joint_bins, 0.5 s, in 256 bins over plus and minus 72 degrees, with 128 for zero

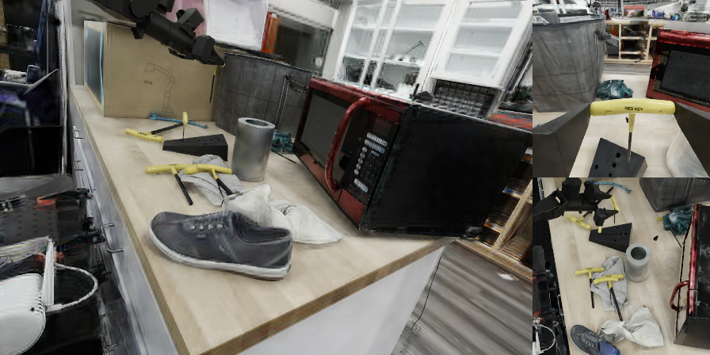R joints 22 128 121 -12 17 5, 623 193 280, 95 6 -31, 7 -100 1, 75. Camera 247 -587 306, 60 71 -37, 80 -57 19

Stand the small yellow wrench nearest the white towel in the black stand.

139 129 95 161 137 132 204
